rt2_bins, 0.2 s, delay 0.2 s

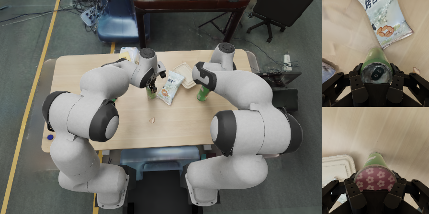R 493 -306 166, 0 0 -100, -91 -42 0, 62. L 508 30 120, 0 0 -100, -91 -42 0, 55. Camera -19 -11 1130, 37 -2 -93, -3 -100 1

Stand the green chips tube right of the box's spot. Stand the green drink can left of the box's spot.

0 115 131 145 128 129 141 189 116 139 145 129 128 140 211
